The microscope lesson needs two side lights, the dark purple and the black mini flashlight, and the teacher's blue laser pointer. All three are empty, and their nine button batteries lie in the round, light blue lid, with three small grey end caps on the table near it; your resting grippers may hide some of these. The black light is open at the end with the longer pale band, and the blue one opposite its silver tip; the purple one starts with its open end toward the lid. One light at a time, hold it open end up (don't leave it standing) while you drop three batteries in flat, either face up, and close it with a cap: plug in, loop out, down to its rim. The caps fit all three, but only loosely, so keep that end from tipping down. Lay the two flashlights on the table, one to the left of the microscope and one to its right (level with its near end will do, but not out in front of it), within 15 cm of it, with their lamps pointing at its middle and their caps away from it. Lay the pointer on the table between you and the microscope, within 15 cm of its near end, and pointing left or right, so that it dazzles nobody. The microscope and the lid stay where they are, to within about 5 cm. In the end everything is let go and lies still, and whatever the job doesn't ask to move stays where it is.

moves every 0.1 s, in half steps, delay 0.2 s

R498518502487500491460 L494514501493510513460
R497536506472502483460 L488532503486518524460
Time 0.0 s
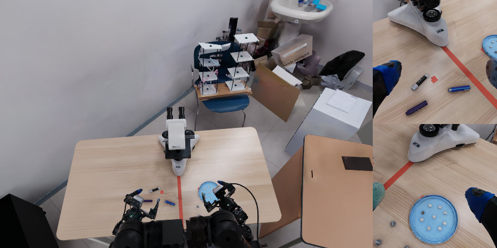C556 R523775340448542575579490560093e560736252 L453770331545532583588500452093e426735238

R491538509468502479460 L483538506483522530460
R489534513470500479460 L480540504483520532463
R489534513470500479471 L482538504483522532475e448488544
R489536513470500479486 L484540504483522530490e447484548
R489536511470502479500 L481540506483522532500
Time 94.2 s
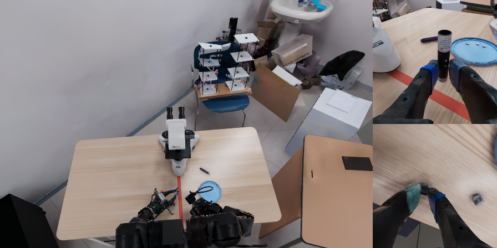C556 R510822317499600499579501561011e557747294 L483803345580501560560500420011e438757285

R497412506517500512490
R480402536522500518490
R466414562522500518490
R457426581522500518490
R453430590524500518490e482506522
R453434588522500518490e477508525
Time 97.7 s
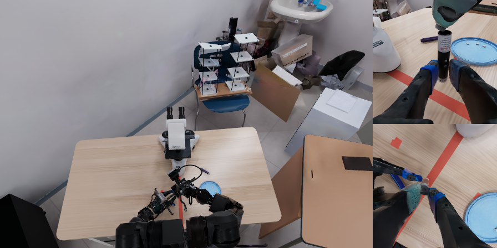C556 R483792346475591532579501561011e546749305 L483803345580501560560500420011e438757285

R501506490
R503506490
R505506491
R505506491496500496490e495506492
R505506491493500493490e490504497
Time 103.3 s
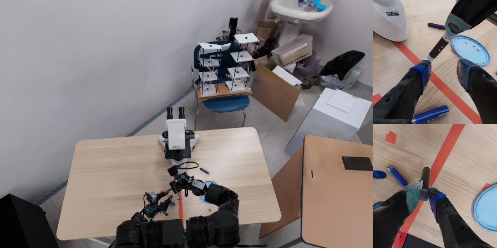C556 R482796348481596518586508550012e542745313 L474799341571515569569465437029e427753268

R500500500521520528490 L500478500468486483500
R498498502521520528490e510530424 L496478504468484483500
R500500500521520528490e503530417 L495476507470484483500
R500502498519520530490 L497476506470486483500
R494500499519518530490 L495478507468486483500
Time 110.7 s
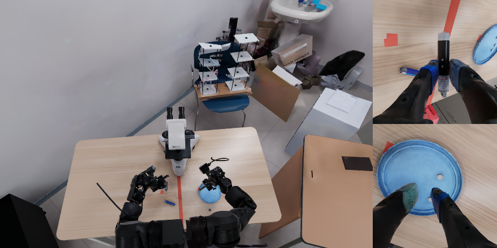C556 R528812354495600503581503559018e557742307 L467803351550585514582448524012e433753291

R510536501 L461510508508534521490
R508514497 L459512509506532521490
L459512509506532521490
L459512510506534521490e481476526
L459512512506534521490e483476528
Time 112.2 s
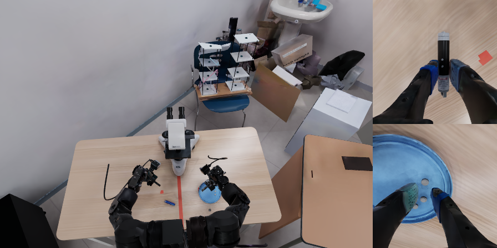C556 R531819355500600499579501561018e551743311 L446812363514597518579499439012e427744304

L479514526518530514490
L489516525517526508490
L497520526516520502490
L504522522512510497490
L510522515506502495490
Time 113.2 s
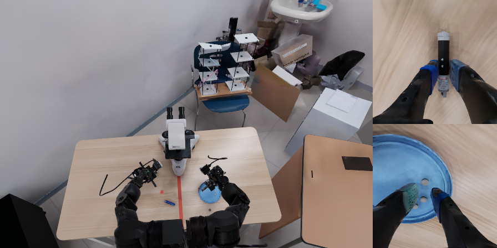C556 R531819355500600499579501561018e551743311 L445819375517592536559520422012e433742311

L491514495511498487490
L478518486
L483510490
L485506492
L491502495
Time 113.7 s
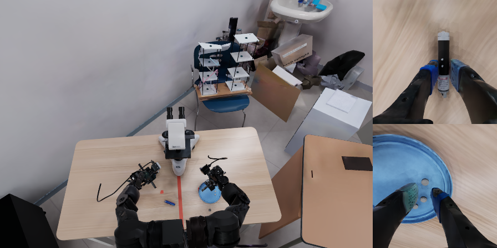C556 R531819355500600499579501561018e551743311 L445821375525587543561520423012e434743310

L492502497
L492502497
L492502497
L492502499
L494502499
L496500498
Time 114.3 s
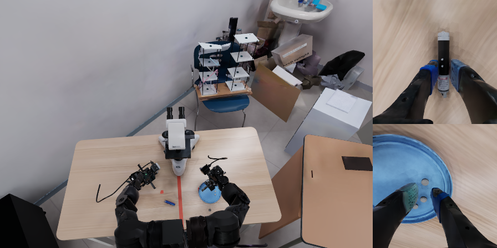C556 R531819355500600499579501561018e551743311 L444821375525587543561521423012e433743310

hold
hold
hold
hold
R498506502 L500502500
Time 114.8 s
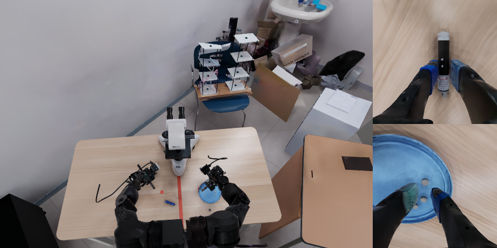C556 R531819355500600499579501561018e551743311 L444821374525587543561521423012e433743309

R498510504 L498504498
R499510506 L498504500
R500510504
R500510502
R500506502500500498494 L504502498
R500504502500500500494 L504502498
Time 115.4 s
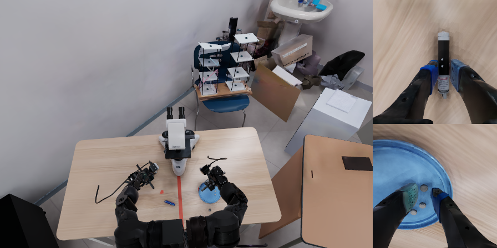C556 R531822356500600499579501561018e549743312 L443821375525586544562521424012e433743310

R500504500500500500490 L502502498
R504502500500502500493 L502502496
R504502500 L502502498
R504502500
R504502500
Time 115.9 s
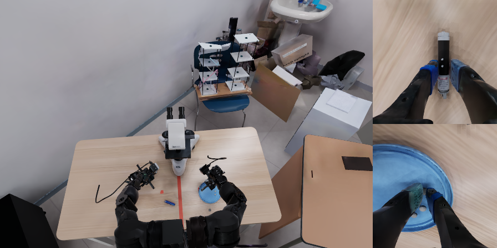C556 R530822356499600499579501562007e548743312 L443821375524587544561521424012e434743310

R504502500
R504502500
hold
hold
hold
R504502500
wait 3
L502500498500502500514
L500500498500500500512
L500502498500500500509
L500502496
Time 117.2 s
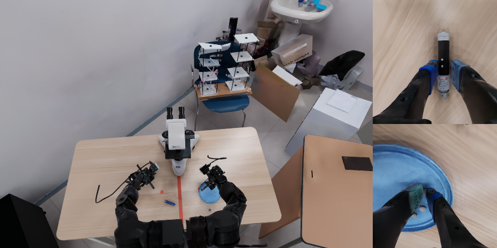C556 R530822357499600499579501561007e548743312 L443821375524586544561521424017e434743310

hold
L500502496
L502496496
L502490496
L502468498
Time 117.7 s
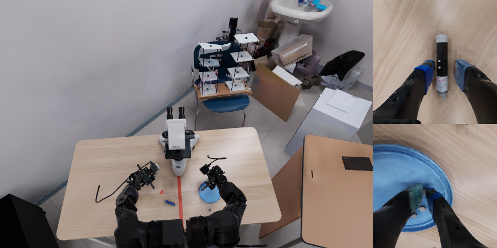C556 R530822357499600499579501561007e548743312 L444821375525587544561521424021e433743309

L500448502
L503452512506500495500
L506472515506500495500
L501488510
L499490512
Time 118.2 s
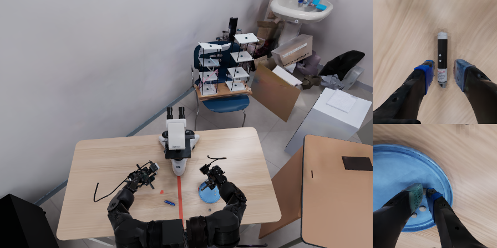C556 R530822357499600499579501561007e548743312 L444816372524588541560520423022e426743305

L501488512
L501488512
L499490510
L497494506
L497496506
R504502498 L498496504
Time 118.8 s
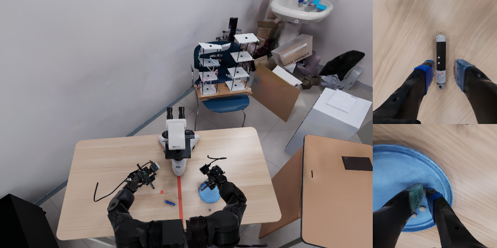C556 R530822357499600499579501561007e548743312 L444816372525588541560519423022e426743305

L500498504
hold
hold
L516496478499514508500
L529492455496530515500
L542492439494538519500
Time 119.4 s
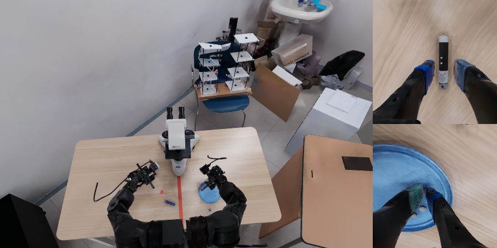C556 R530822357499600499579501561007e548743312 L444815373525587542560521422022e425742304

L543498431490540519500
L545496433492540519500
L541496435492540519500
L541496433492540519500
L541496433492540519500e490492501
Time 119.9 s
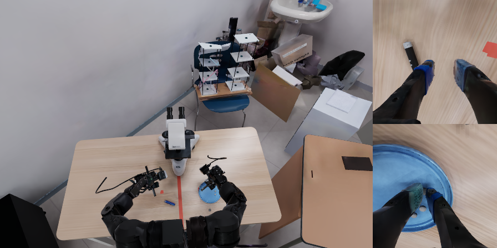C556 R530822357499600499579501561007e548743312 L453812361521592532531525408022e420742300

L539494433492538519500e494494503
L537492436492540521500
L540490441492540519500
L540492441492538517500
L530494463495524511500
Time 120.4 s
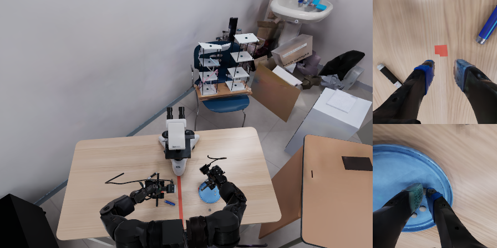C556 R530822357499600499579501561007e548743312 L461810345512597520497520402022e419741300

L529496467497522508500
L521500468495524513500
L528500465495526511500
L520500480497518506500
L511508489498508502500
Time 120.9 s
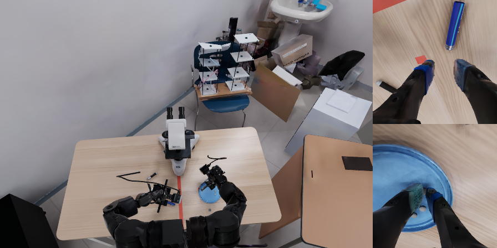C556 R530822357499600499579501561007e548743312 L466810337504599514475515404022e421742301

L506514495
L505520493
L505520491
L505520489
L505518489
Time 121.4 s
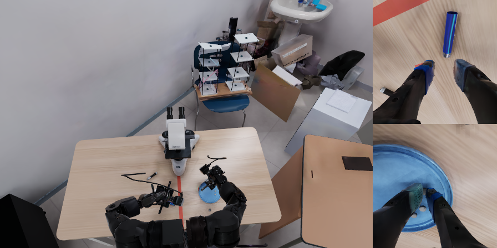C556 R530822357499600499579501561007e548743312 L468811335503599514469514406022e423743301

L505518491
L503512492
L503506494e505510491
L503504494e505508491
L505504493
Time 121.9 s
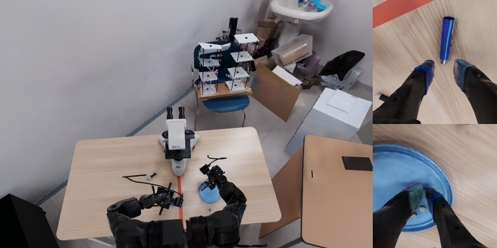C556 R530822357499600499579501561007e548743312 L468814334503599514469514406022e424744301

L502502496
L502502496
hold
hold
hold
hold
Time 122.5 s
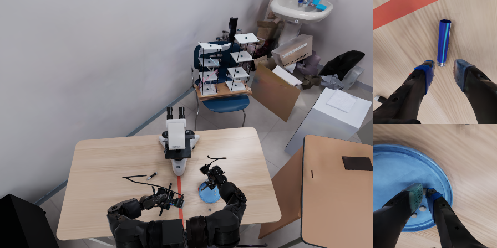C556 R530822357499600499579501561007e548743312 L469815334504599513469513406022e424745300

hold
L504510502500504500500
L506518503
L508520501500504500500
L504518500
L504514498
L502512500
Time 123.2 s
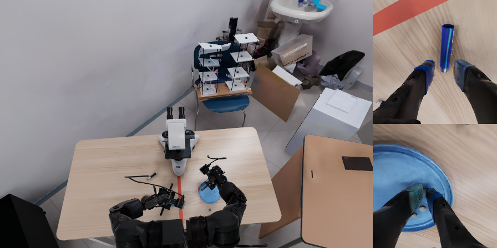C556 R530822357499600499579501561007e548743312 L470817334503599513466514407022e426745301

L502514500
L502516500
L502514498e507510489
L502506498500502498478e505510489
L504502496498500498478
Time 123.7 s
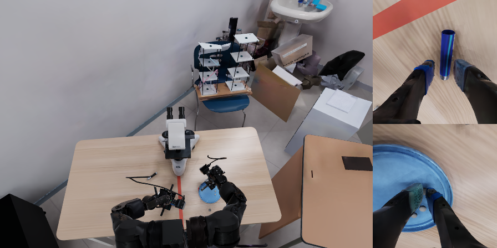C556 R530822357499600499579501561007e548743312 L470821335503599514466514407022e427746301

L500500500500500498489
L502500500500500498489
L500500500500500500488
hold
hold
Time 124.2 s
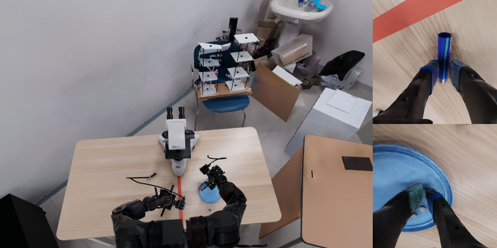C556 R530822357499600499579501561007e548743312 L470821334504599513465514407012e428747299

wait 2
L500494500497494490490
L500486500494488481490
L498478502493484473490
L500474502493482469490
L506474503492482467490
L507476507492480467490
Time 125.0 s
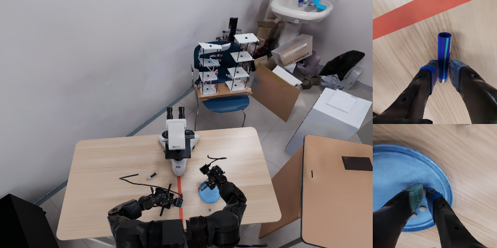C556 R530822357499600499579501561007e548743312 L471819334517598509474513404012e424746298

L509478509492480467490
L507480511492480467490
L507484511490480467490
L505486513491480469490e488488501
L508486515491480469490e490488505
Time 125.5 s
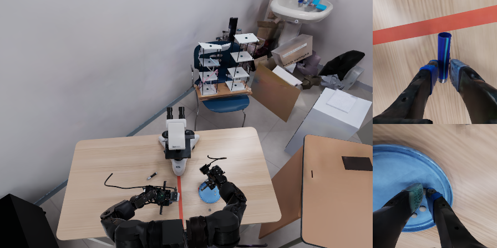C556 R530822357499600499579501561007e548743312 L474813335545589506493510401012e419743295

L506486517493482471490
L506486517495480468490
L506488515495480468490
L503492514501480470490
L503494512509478471490
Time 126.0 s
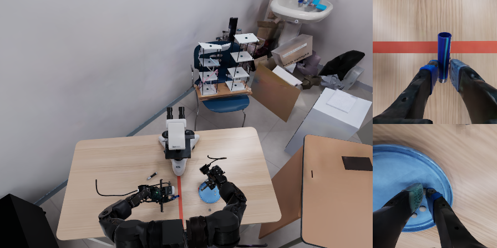C556 R530822357499600499579501561007e548743312 L478809338568573509511502401012e418742295

L503496510513478470490
L501498506511478471490
L501496508511478471490
L505496508513480470490
R491474495 L509496507511482475490
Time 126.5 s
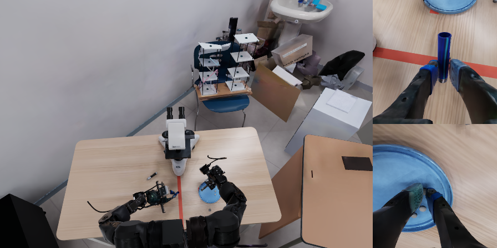C556 R530822357499600499579501561007e549743312 L479807341582551528530504405012e418745290

R481446494 L509498505508484477490
R469432495 L507496505508486479490
R455438495 L505496508508486481490
R442448488 L505496508508486481490
R500500500500500500500 L500500500500500500490
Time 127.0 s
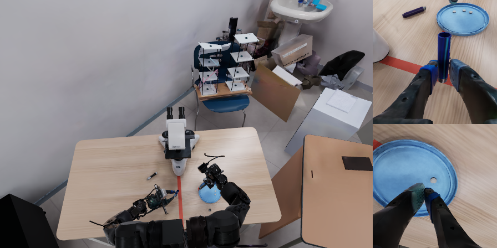C556 R527813355501600499579500561003e552742311 L481805342585530543543505410012e422749288

R500500500 L500500500500500500490
R505496493 L500492502
R488490497 L498498504
R492496501 L502496504
R496498500 L504496502
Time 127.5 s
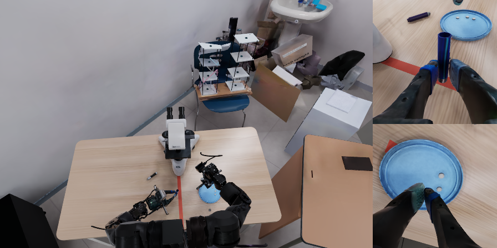C556 R525810354502600499580499560003e553742311 L481805343585525546547504412012e423750287

R496498500 L504496502
R506514503500498502516 L502498502500502504490
R517528504500498504516 L504498502499504508490
R521528504500500502510 L502498500497504506490
R522526500 L498496504502498498490
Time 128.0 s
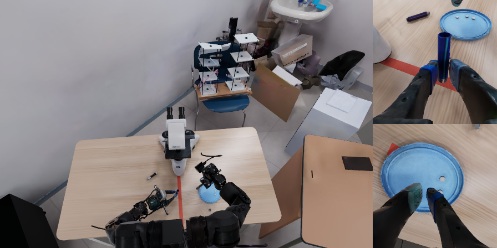C556 R525811355500600500579500561013e552742311 L482805343585526545546504411012e424750287

R516522502 L497496506505494491490
R514522500498498500500 L496500504505492489490
R512518499 L502502502503492490490
R510514501 L502504500501494492490
R508512503 L500502502501494494490
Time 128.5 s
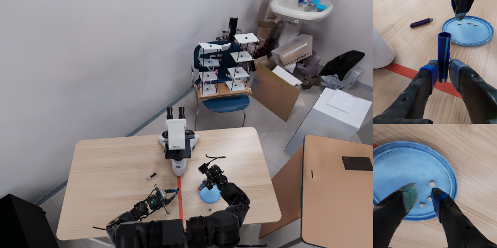C556 R529817356499600499579501561018e551743311 L482804344585521548548505413012e425751287

R504506502 L501498506506488485490
L505496508509482475490
L506502503508484477490
L502504502504486483490
L496506502501492494490
